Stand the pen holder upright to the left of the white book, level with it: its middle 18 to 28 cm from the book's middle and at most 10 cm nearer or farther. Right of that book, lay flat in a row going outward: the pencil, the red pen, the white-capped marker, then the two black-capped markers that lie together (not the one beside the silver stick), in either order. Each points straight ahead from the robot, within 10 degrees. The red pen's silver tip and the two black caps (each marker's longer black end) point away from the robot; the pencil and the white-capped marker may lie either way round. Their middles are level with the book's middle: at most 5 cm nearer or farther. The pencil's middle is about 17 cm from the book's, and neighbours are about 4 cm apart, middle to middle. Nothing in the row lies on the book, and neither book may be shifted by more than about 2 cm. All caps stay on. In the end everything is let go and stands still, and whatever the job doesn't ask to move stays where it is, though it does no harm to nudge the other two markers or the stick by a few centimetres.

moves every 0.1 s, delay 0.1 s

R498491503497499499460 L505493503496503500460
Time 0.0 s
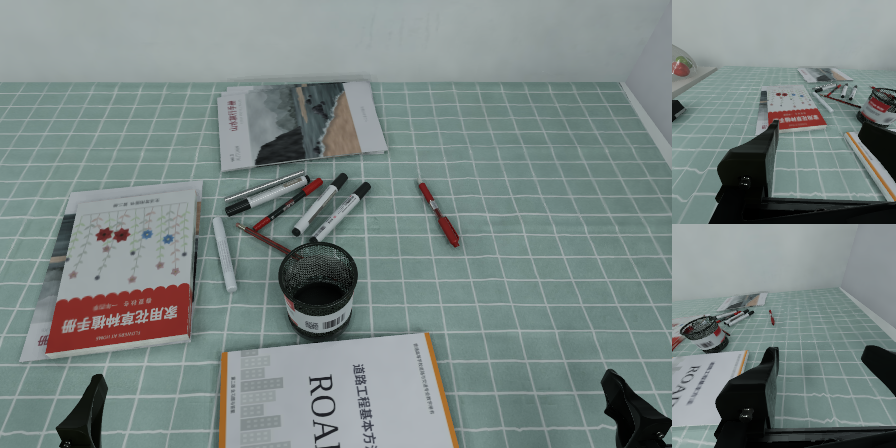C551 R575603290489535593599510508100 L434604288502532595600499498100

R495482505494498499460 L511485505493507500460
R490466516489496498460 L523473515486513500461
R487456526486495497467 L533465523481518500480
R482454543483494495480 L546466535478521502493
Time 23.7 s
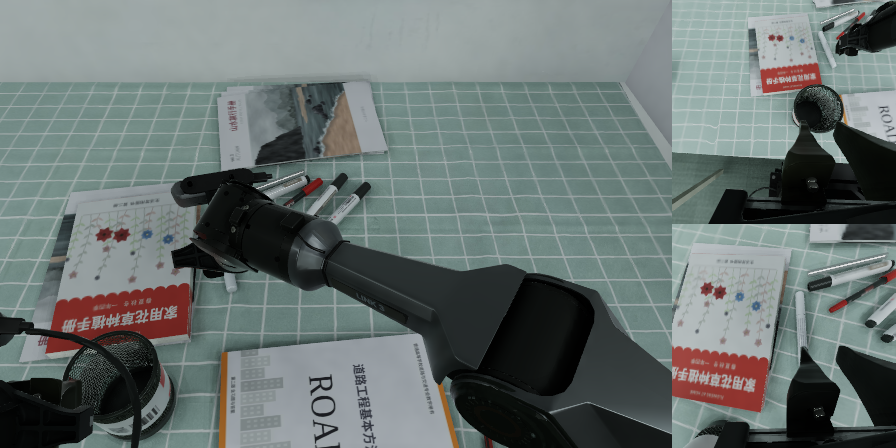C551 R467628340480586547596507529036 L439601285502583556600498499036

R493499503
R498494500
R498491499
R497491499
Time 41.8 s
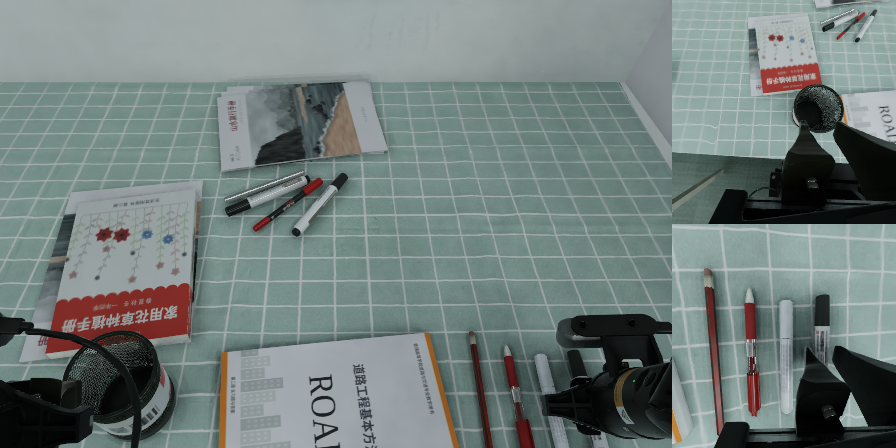C551 R574636293511595530599490496028 L439601285502583556600498499036

hold
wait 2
R499490502
R498481504
R489468514501501500505
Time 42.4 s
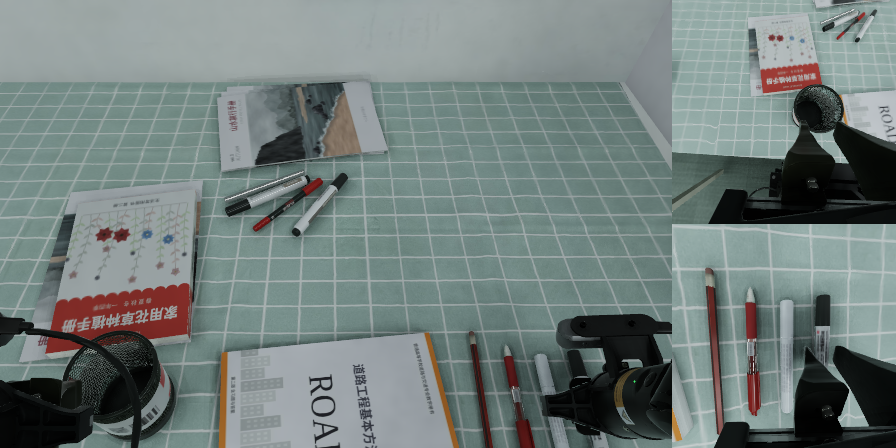C551 R573635293511595530599490497029 L439601285502583556600498499036

R482460521500503501505
R465467535501506504500
R451476543502508506500
R442488549503511509500
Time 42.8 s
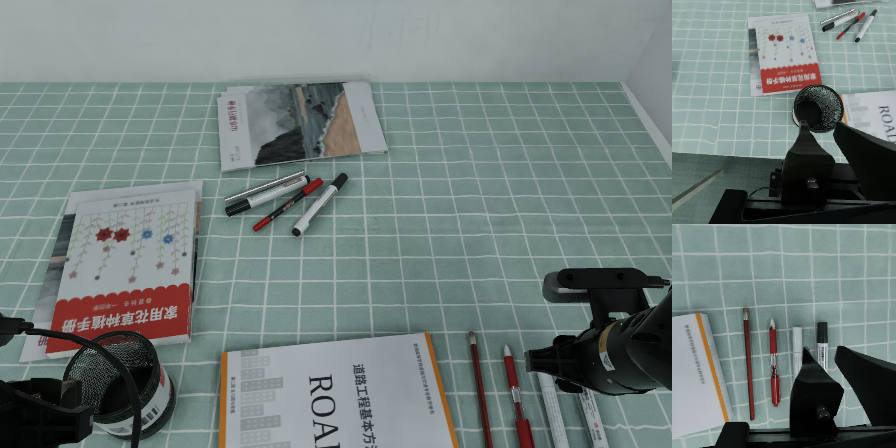C551 R566625302510595530599491493033 L439601285502583556600498499036

R439493551504514510500
R440495551505515510500
R440495551506517511500
R441495552506517510500
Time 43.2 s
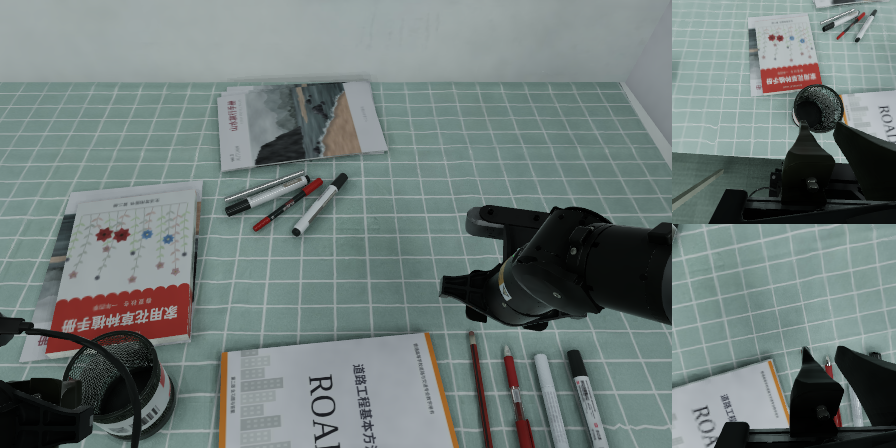C551 R545624319504594535598503480033 L439601285502583556600498499036

R441495552507517510500
R441494552507517509500
R442493552508517509500
R442493552507516508500
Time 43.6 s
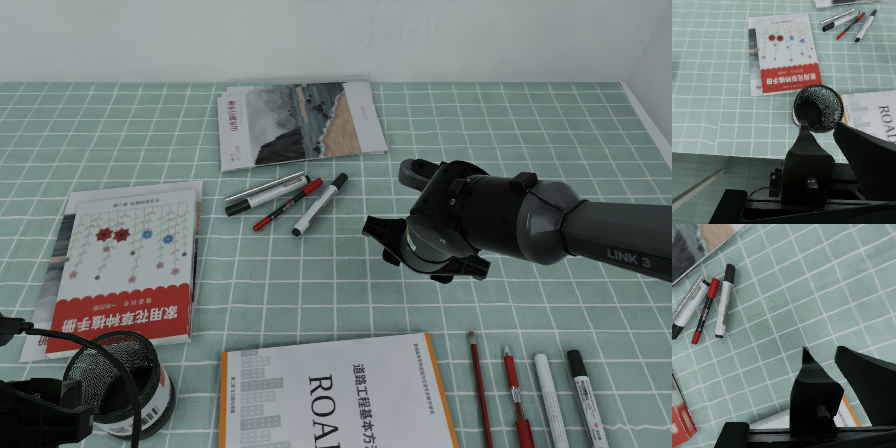C551 R524624337501591542591516463033 L439601285502583556600498499036

R443494552507514507500
R446496550506512505500
R449498548505510504500
R463503537503507502500
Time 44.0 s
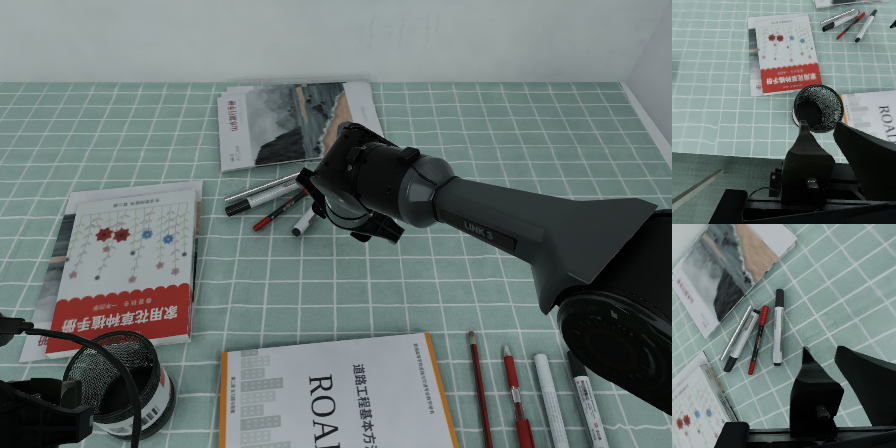C551 R503625356500587549583527452033 L439601285502583556600498499036

R476507527501504500500
R490505513
R497500504
R500495499
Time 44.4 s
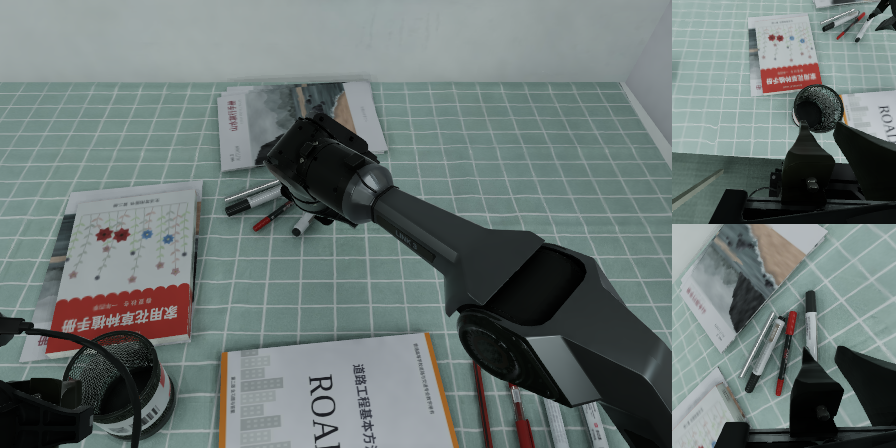C551 R495629365503586550581528448033 L439601285502583556600498499036

R499492499
R499492500
R499492500
R500494499
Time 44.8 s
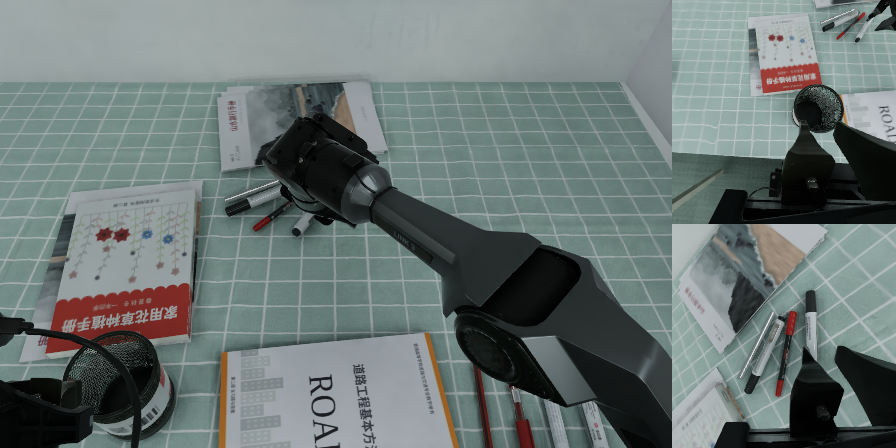C551 R495629365503586550581527448033 L439601285502583556600498499036

R500494499
R500495498
R500494499
R500495499
R500494499
R500494499
R500494499
R500494499
R500494499
R500494499
R500494499
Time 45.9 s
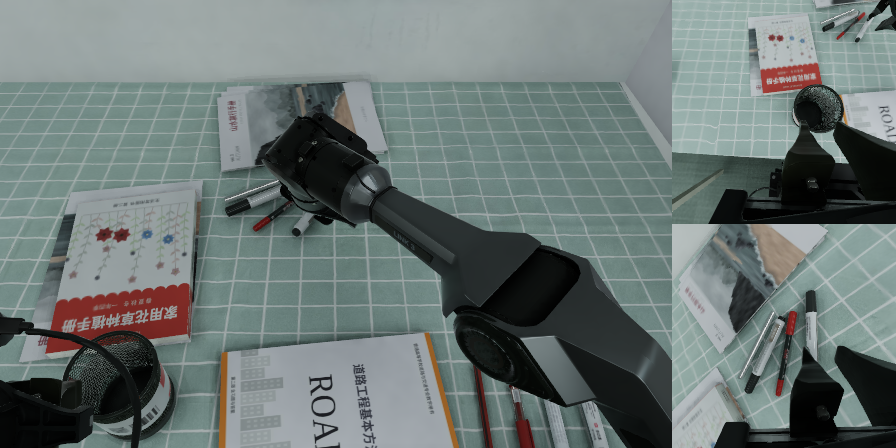C551 R495629365503587550581527448033 L439601285502583556600498499036

R500495500
R500495500
R500495500
R500495500
R500495500
R500495500
R500495500
R498502504
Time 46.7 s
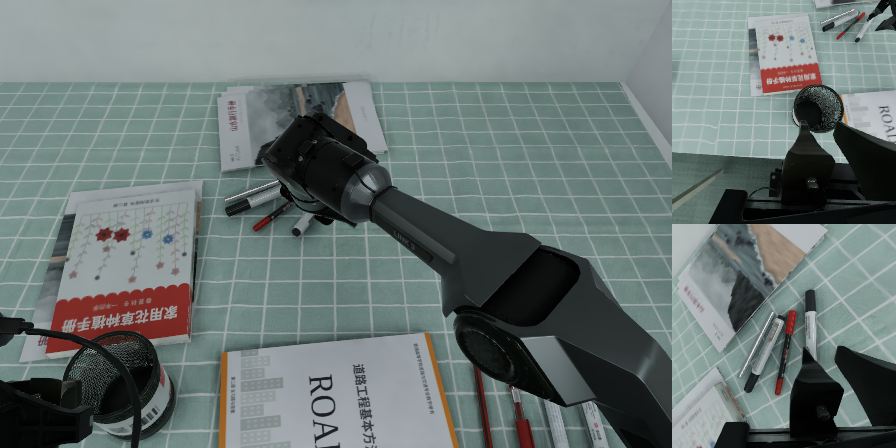C551 R495629364503587550581527448033 L439601285502583556600498499036

R497510507500502501500
R498516509
R500521508
R502518506
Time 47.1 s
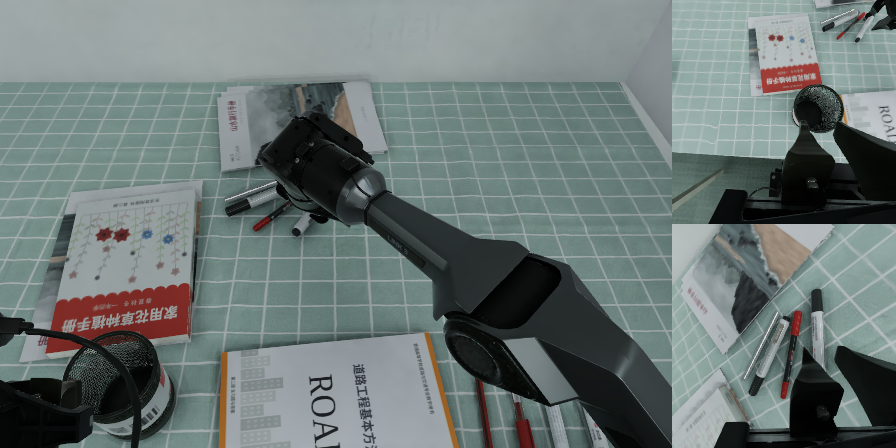C551 R493630366502586551580529448033 L439601285502583556600498499036

R503512506
R503507505500500500495
R503505504500500500495
R503504503500501500469
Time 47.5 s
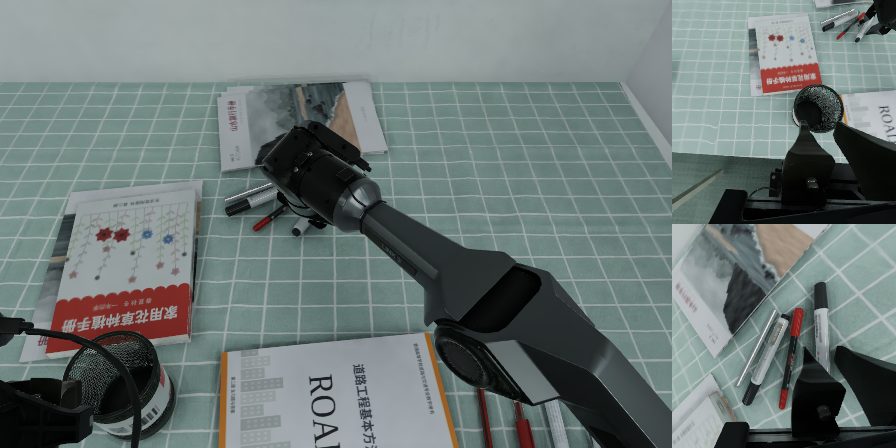C551 R493635367503587550580527447030 L439601285502583556600498499036

R502503503501501500471
R502502503501500500486
R502502503500500500487
R502502503500501500487
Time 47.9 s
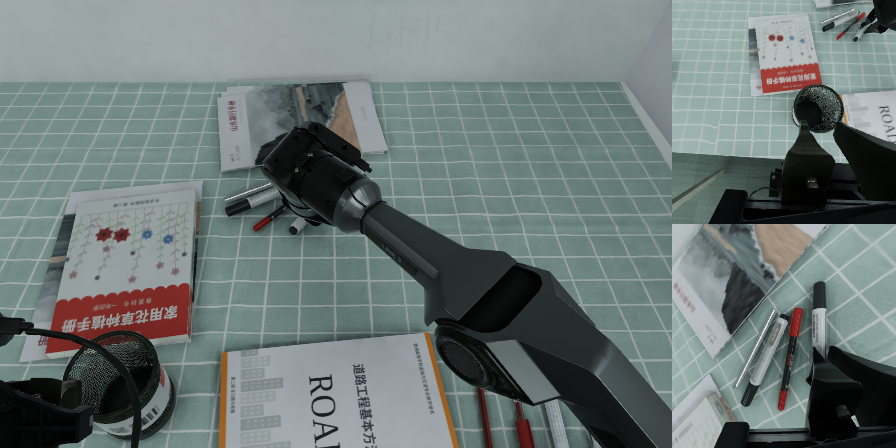C551 R493635367503587550580527447015 L439601285502583556600498499036

R503494500
R505486495
R511474486500500500490
R515462479501499501490
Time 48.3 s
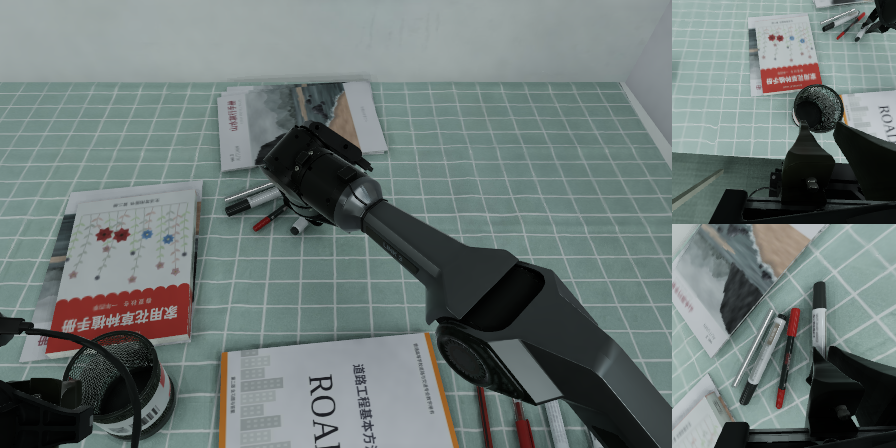C551 R494634366504588548581525447015 L439601285502583556600498499036

R526466471502496502490
R521477479503496502490
R532488473503495501490
R544495468502494500490
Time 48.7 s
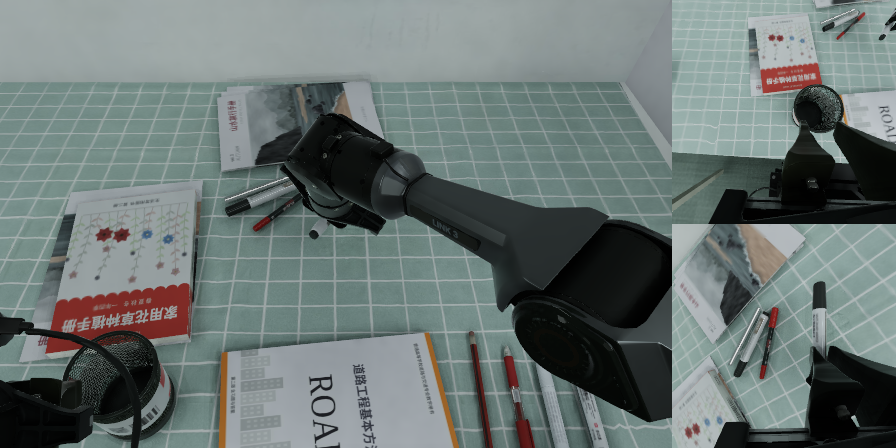C551 R502624356502588547583525450015 L439601285502583556600498499036

R556498461502492500490
R559497460502491500490
R558498459502489500490
R557498459501487499490
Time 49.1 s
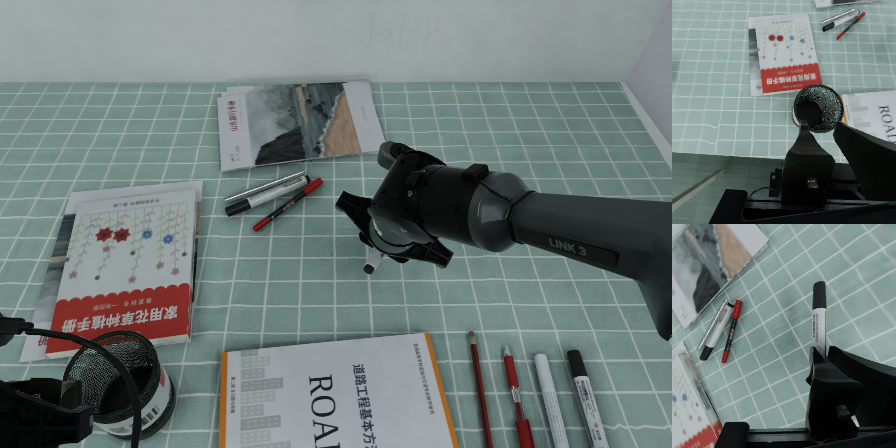C551 R518623343500588547586523455015 L439601285502583556600498499036

R557499458501486499490
R557500457501486499490
R556501456501487499490
R556501455501487499490
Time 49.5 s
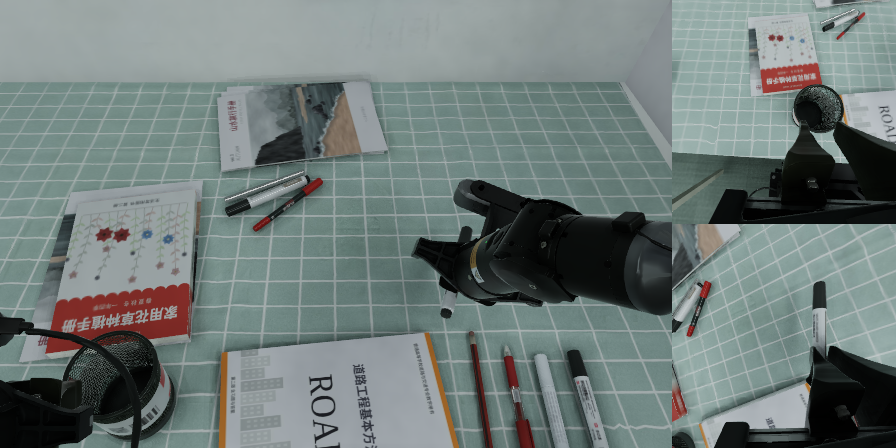C551 R541623325495589545593521469015 L439601285502583556600498499036

R556501455501487499490
R556501455501488499490
R554502457501488499490
R536501472502491499490
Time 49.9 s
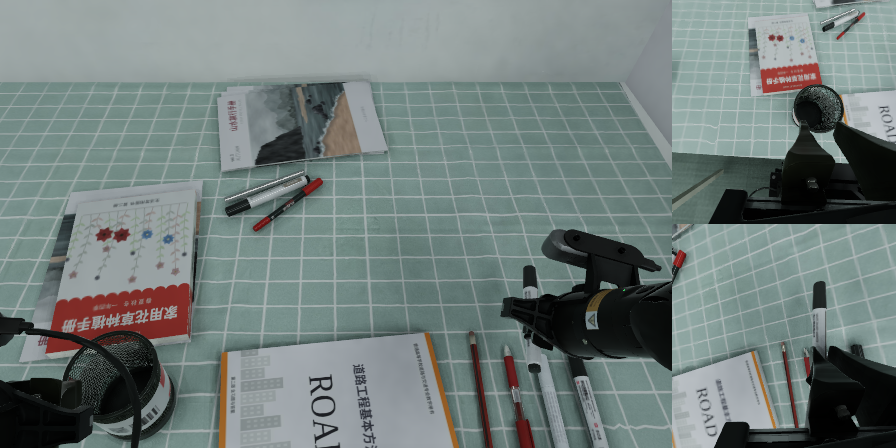C551 R561623309489590543596520482015 L439601285502583556600498499036

R535503472501492499490
R525502480501496500490
R532505471500494499490
R523504479500496500490
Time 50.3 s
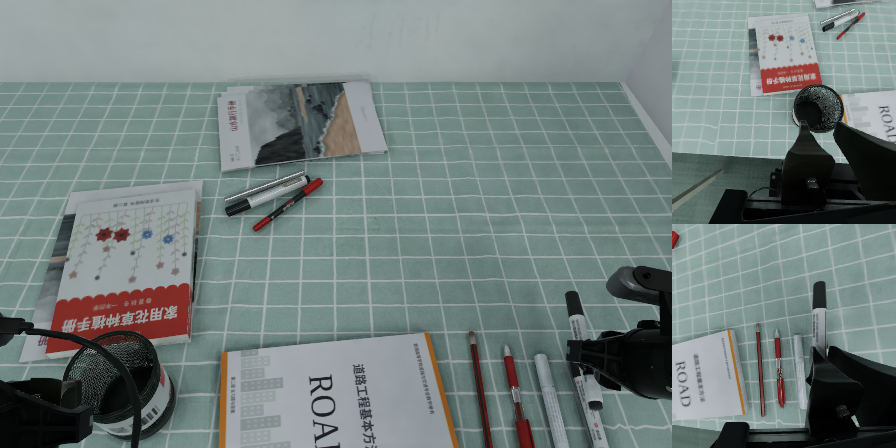C551 R572623300486589544597520490015 L439601285502583556600498499036

R526511474500495499490
R529516471500496500490
R523525474500496500490
R510531481501496501490
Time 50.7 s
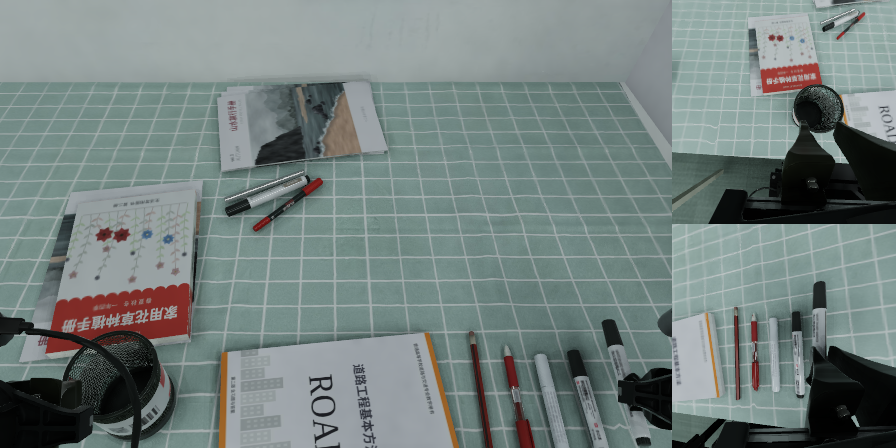C551 R582626292485589543598520494015 L439601285502583556600498499036

R502528489
R503524493
R504514497
R504508497
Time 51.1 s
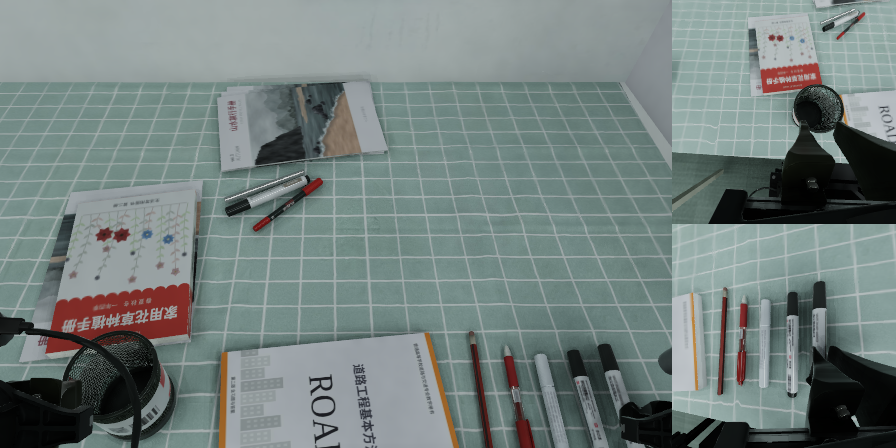C551 R582634288482588545598521499015 L439601285502583556600498499036

R502505497
R501504497
R501504497498502500490
R501504497
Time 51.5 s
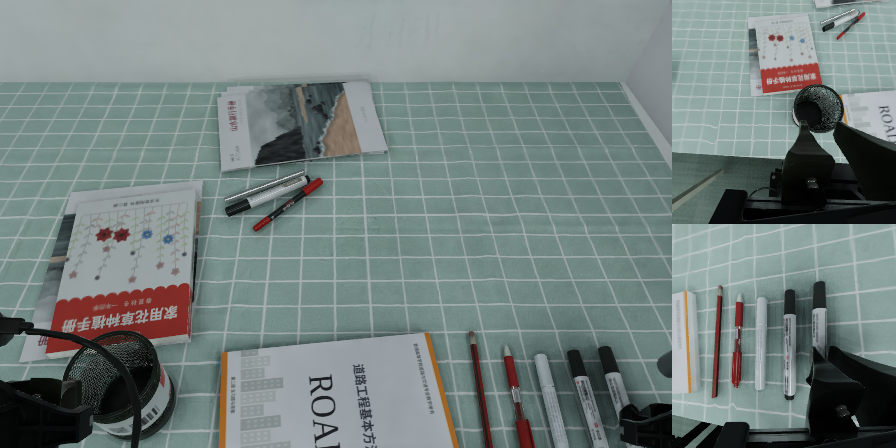C551 R583635288483588545598520498015 L439601285502583556600498499036

R501504497498502500490
R501504497498502501490
R500504497498502501490
R500503497
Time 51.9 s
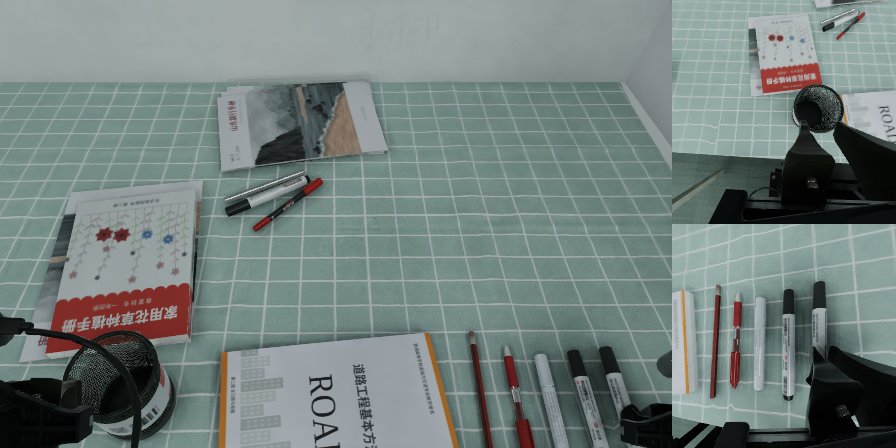C551 R583635288483588545598520498015 L439601285502583556600498499036

R500503497
R500503497
R500503497
R500503497
R500503497
R500503497
R500503497
R500502498
